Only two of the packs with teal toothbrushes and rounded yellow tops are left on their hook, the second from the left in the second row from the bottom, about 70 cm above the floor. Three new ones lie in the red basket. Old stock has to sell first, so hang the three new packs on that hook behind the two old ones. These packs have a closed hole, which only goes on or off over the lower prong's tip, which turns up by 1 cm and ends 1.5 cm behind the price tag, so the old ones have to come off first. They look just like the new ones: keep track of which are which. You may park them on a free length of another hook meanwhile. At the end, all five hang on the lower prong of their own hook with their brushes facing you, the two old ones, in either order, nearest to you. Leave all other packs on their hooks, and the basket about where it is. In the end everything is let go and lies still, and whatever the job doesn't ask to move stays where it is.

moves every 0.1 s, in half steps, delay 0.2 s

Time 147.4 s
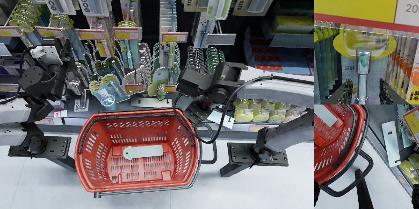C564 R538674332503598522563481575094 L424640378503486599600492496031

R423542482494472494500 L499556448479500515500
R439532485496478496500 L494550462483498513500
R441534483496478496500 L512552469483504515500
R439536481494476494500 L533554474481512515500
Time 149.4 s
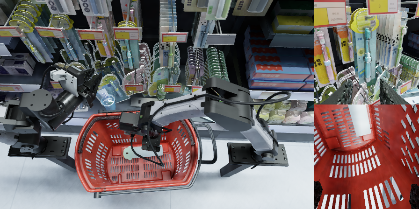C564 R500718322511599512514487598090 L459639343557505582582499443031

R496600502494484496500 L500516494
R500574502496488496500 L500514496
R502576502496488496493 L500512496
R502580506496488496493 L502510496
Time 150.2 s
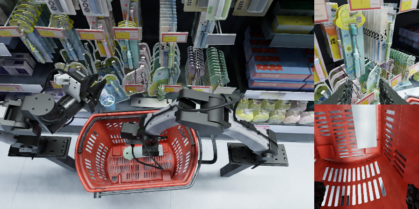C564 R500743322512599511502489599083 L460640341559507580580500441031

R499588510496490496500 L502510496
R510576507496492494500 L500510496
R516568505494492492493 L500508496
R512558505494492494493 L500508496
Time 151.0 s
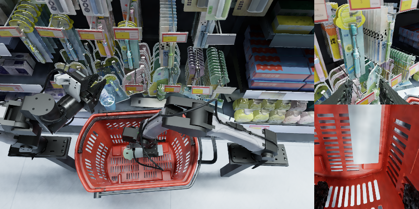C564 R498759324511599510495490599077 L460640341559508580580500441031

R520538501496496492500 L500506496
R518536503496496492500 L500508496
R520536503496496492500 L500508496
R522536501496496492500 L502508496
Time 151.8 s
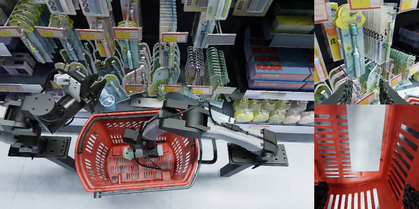C564 R497765324511599510493491599077 L460640341559508580580500441031

R522520499496500492500 L500506496
R522520499496500492500 L500506496
R522520499496500492500 L500506496
R522520499496500492500 L500506498
R522520499496500492500 L500506498
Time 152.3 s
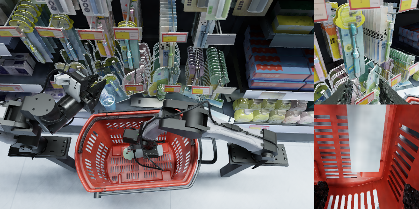C564 R497765324511599510492491599077 L460640341559508580580500441031

R522520499498500492500 L500506498
R522518499498500492500 L500506498
R518510499498500492500 L500506498
R512504499 L500506498
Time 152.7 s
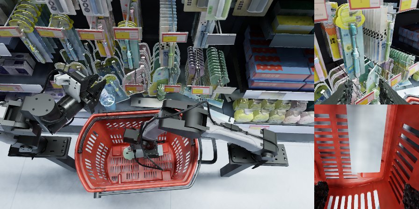C564 R499767324512599509493492599077 L460640341559508580580500441031

R512504499 L500506498
R516504497498498494500 L500504498
R520506497498498492500 L500504500
R518506497498498492500
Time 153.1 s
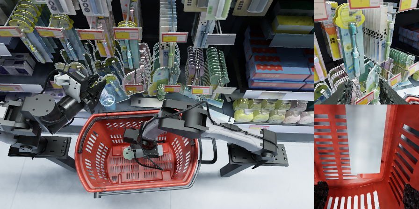C564 R498767325512599509493492599077 L460641341559508580581499441031

R518506497498500494500
R518506497498500494500
R518506497498500492500
R520506497498500492500
R504528498500500496500
R492550498500498498500
R494548498
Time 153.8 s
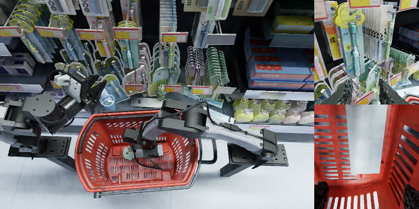C564 R497767325511599509493492599077 L460641341559508580581500441031

R500550496
R502546496
R496546496
R506536496
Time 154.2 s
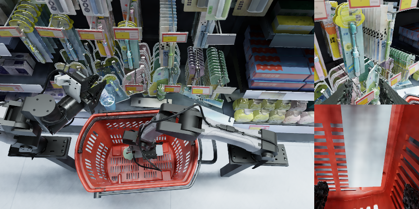C564 R495775325511599509493492599077 L460641341559508580581500441031

R510530493
R510526493500498496500
R508526494
R512526493
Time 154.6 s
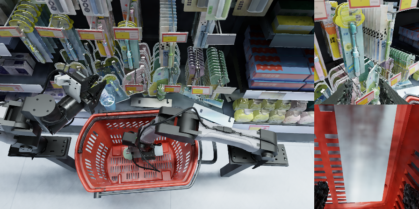C564 R494780326510599509493492599077 L460641341559508580581500441031

R510526493
R508524494
R508522494
R508518494
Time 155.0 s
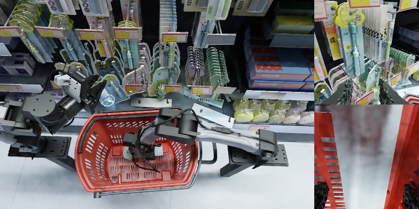C564 R494784325511599509493492599077 L460641341559508580581500441031

R508514496
R508510496
R508506494
R508506494
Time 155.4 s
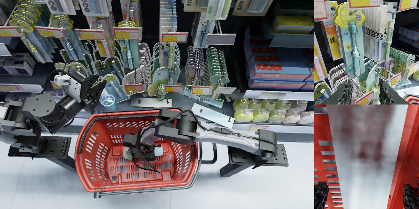C564 R494785325511599509493492599077 L460641341559508580581500441031

R508506494
R508506496
R508506494
R510506493
R510506493
R510506495
R510506493
R510506493
R510506493
R510506493
R510506493
R506512496
R502516500500500500500
R500514500
R500512500
R494512500
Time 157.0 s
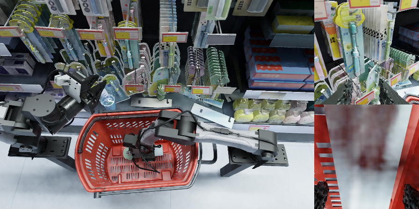C564 R495787325511599509492492599077 L460641341559508580581500441031

R494516500
R496510498
R498506498
hold
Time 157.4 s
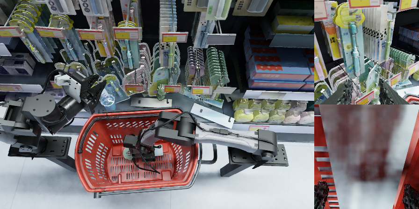C564 R494790325511599509493492599077 L460641341559508580581500441031

R496500500
hold
hold
hold
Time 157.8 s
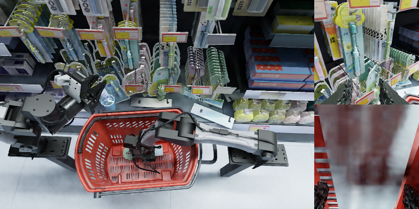C564 R494790325511599509493492599077 L460641341559508580581500441031

R498500500500500500495
R498500500500500500495
R498500500500500500490
R500500500500500500490
R500500498500500500490
R500500500500500500490
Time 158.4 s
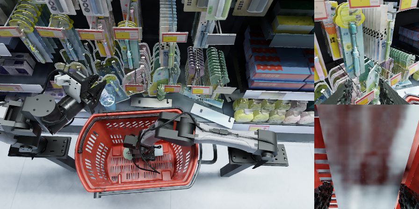C564 R494790325510599509493492599064 L460641341559508580581500441031

R500500500500500500490
R500500500500500500490
R500500500500500500495
R500500500500500500495
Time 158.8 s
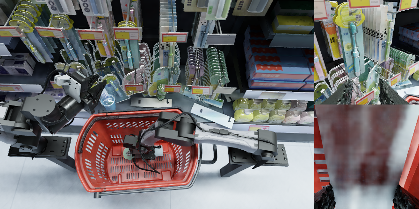C564 R494790325510599509493492599057 L460641341559508580581500441031

R500500500500500500495
R500500500500500500505
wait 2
R500470496
R500440494
R500412492
R484386493
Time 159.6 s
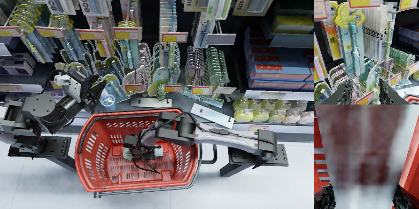C564 R496789325512599509492492599057 L460641341559508580581500441031

R456396498501500512500
R442388497499500518500
R448390495497500520500
R456386492493500520500
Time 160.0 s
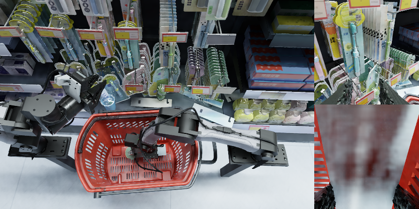C564 R496779325511599509492492599057 L460641341559508580581500441031

R448380493493498526500
R438374495494498530500
R440370497492498532500
R446396499494498528500
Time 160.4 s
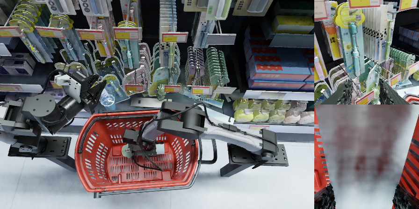C564 R494766323506600506493495600057 L460641341559508580581500441031

R456398496494496528500
R464394496494496528500
R472382496494496530500
R462394500496498528500
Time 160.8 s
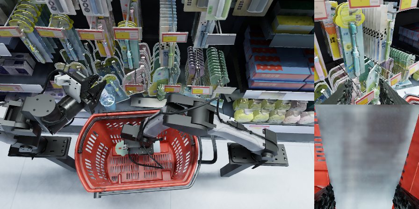C564 R491755321497600502491498600057 L460641341559508580581500441031

R458388502496498532500
R466386500494496534500
R482378497494496534500
R476394499496496530500
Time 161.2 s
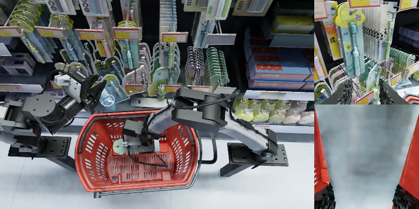C564 R490743320488599499490500600057 L460641341559508580581500441031

R474392497496496536500
R484390493494494538500
R501382490494494538500
R491372490492494546500
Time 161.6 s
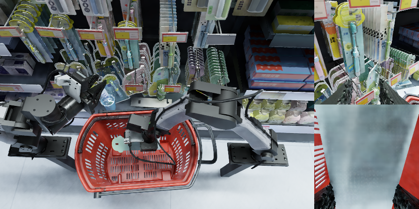C564 R491732319478598496489501599057 L460641341559508580581500441031

R483366491493494552500
R480384493495494548500
R476384493493494550500
R474382493491494557500
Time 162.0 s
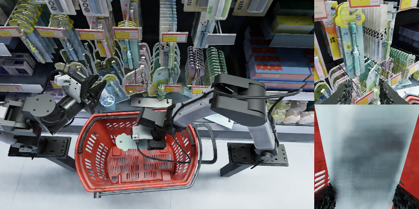C564 R495718317464593492487504599057 L460641341559508580581500441031

R470378496487496561500
R460376498486498567500
R444378501484500571500
R440382503484502571500
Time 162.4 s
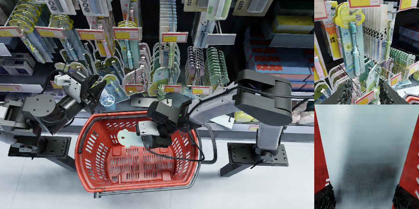C564 R494708316447584487485506599057 L460641341559508580581500441031

R440376503482500573500
R444364505482498575500
R454358504486496575500 L519504477502510498500
R462354504488494573500 L540508454502518496500
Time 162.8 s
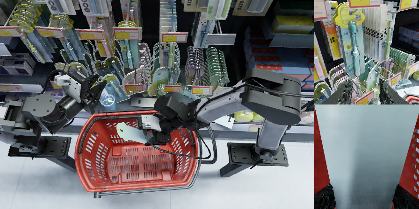C564 R490701316429568481484512598057 L460641341559508580581500441031

R470362502491494565500 L551506443504522496500
R482364499493492562500 L551496437503524490500
R492362496495490562500 L547488433505524486500
R498368496495488560500 L541482436505524482500
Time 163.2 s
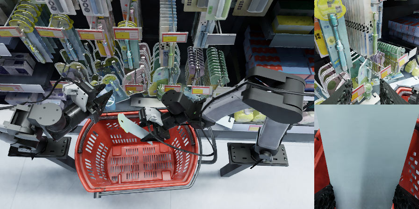C564 R486691317417550476481514597057 L467646333567511573573504432031

R506364494497486562500 L538484432505524482500
R512362491499486562500 L532484432505524482500
R517368487501486558500 L530482432503524482500
R513382487505488550500 L520478455503516484500
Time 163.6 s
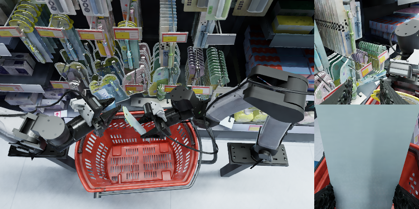C564 R487682317410533472475515596057 L474649321577507563563503422031

R515388487506488546500 L514476461501512484500
R519398489506490542500 L510478463501512486500
R523406489506490538500 L510484461501512488500
R524412491506492536500 L506486468501510490500
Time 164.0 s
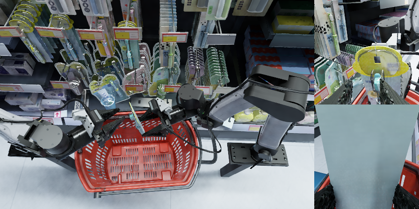C564 R488674316408520467469511594057 L477649314583504556556502417031

R522416491508492534500 L507484474501508490500
R522420491508494532500 L505484478501508490500
R522422491508494530500 L505486480502508492500
R522424491506494530500 L505488480502508492500
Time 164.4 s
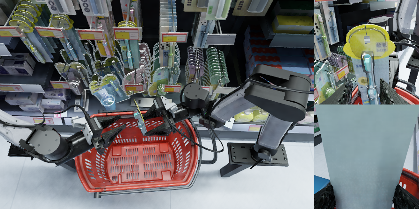C564 R490670315407514465466509593057 L478649309585502552552501414031

R522428493505494528500 L505488478502508492500
R520434495505496526500 L505488480502508494500
R518440495505496522500 L503486486502506494500
R516444495505498520500 L502484492500504494500
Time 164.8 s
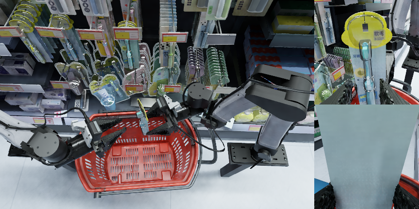C564 R491667315408509463463507593057 L478650307587501549549501413031

R514448495505498518500 L502484494500502494500
R514448495505500518500 L502486494502502494500
R514450495505500518500 L502486494502502494500
R514450495505500518500 L502486494
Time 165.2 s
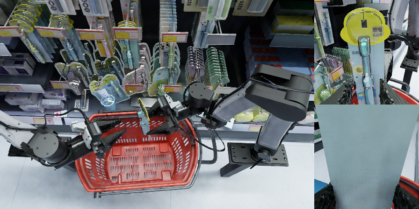C564 R491667314408508462462507592057 L478649307587501549549501413031

R512448497505500518500 L502488494
R512448497505500518500 L502488496
R512450497505500518500 L502488496
R512448497507500518500 L502488496
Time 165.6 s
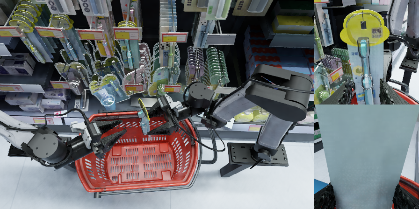C564 R491667314408508462462507592057 L478649306587500549549501413031

R512450497507500518500 L502488496
R512450497507500518500 L502488496
R512450497507500518500 L502488496
R512450497507500518500 L502488496
R512450497505500518500 L500490496
R510454497505500516500 L500492496
R508470498503500512500 L500494498
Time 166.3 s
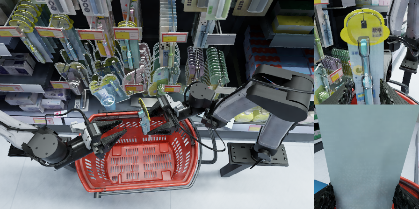C564 R492664314408506462462504593057 L478648306587499549549500413031

R506482500500500506500
R506486500
R506486500
R506488500
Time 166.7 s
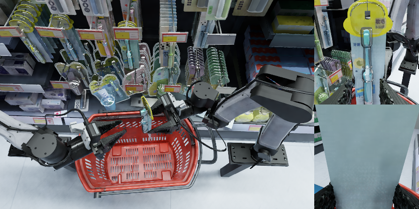C564 R492662314408504462462502593057 L478648306587498548548500413031

R504488500
R504486500
R504486500
R504486500
R504486500
R504486500
R504488500
R504492500
R502496500
hold
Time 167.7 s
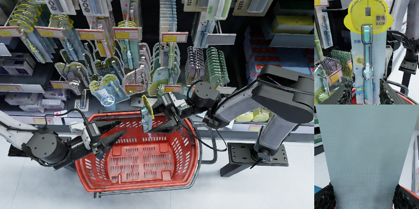C564 R492660314407502462462502593057 L478648306587498548548501413031

hold
L523500511500502496507
R500500500 L541500520500502492507
L543502518500504494500
L547494514499506490500
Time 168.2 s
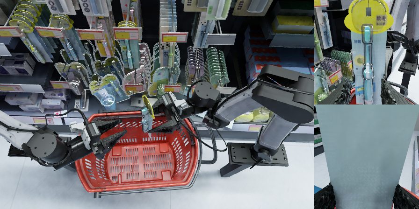C564 R492660314407502462462502593057 L480649307587498550550500413038

L546478508497510486500
L548476507497508486500
L544476506499508488500
L540476502499508490500
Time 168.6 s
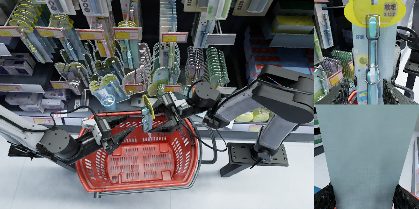C564 R492660314407502462462502593057 L485651311587497550550500413038

L536480502500506492500
L528482501500506494500
L526486501500506494500
L526488503500504496500
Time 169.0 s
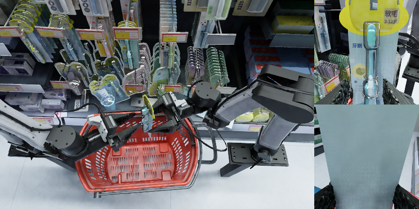C564 R492660314407502462462501593057 L489650312587495549549499413038

L530488506
L530486504
L524488503
L520492499
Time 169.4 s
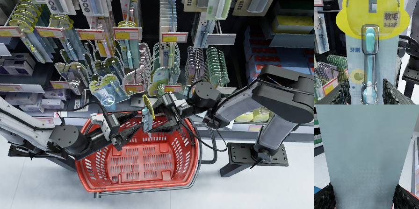C564 R492660314407502462462502593057 L491649313587494549549498413038

L516494499
L516494499
L516494499
L516494499
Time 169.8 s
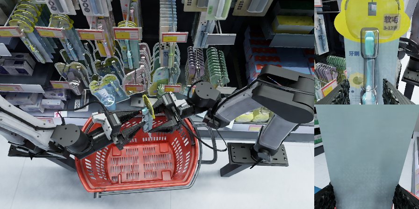C564 R492660314407502462462502593057 L491649313587494548548498412038

L516494499
L516494499
L516494499
L512494499
L506496500
L504496500
L504496502
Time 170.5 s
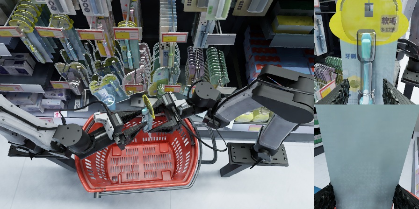C564 R492660314407502462462502593057 L492648313588494547547498412038

L504496502
L504496502
L504496500
L504496500
L504498500
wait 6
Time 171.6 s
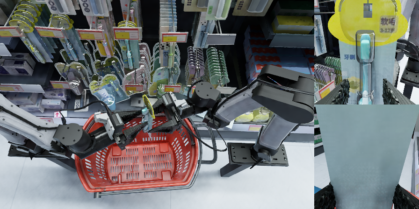C564 R492660314407502462462502593057 L493648313588494547547498412038

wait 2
L502500502
L504502504500498502500
L504502504500498502462
L502502502500498502462
L500506500500500502484
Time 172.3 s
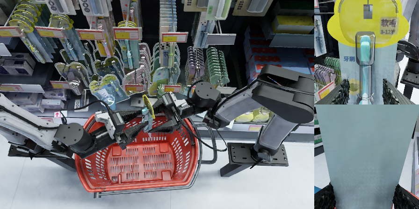C564 R492660314407502462462502593057 L494648313588493547547498412016

L500506500500500502488
L500506500500500502488
L500506500500500502488
L500506500
L500506500
L500506500
L500506500
L500506500
L500506500
L500506500
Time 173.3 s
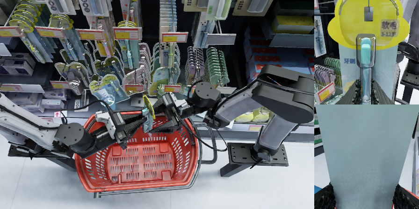C564 R493660314408502461461502592057 L494648313588493547547498412013

L500504500
L500504500
L500504500
L500504500
L500504500
L500504500
R498500500500500500525 L500504500
R498500500500500500525 L500504502
R498498500500500500516
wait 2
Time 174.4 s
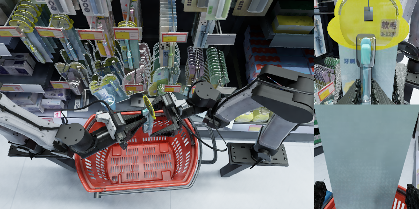C564 R493660314408502461461502592082 L494648313588494547547498412013

hold
hold
hold
hold
hold
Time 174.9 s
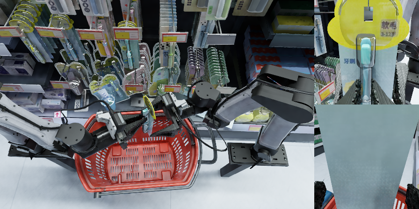C564 R493660314408502461461502592082 L494649313588494547547499412013

hold
R527498513
R555498523
R574500530498500498500
R583494524498498498500
R555490509496496496500 L479492523498492500490
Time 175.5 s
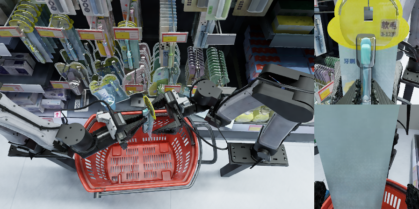C564 R499662320406503467467504594082 L494649313588494547547499412013

R530494500491498488500 L463484548498484500490
R510506499485500481500 L445478567496478500490
R504514504483504475500 L432484574496474500490
R497518510480508471500 L428504572496474506490
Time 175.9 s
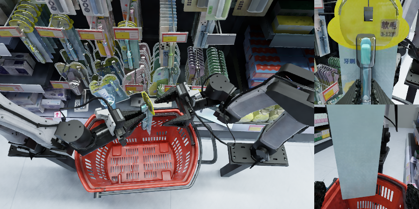C564 R503660322405506468469508595082 L490643320585492553553495415013

R493514512482512471500 L426516570495472510490
R493514514484514471500 L424522568495470512490
R497516514484516469500 L419522566495470510490
R499518510486516467500 L417528566495470512490
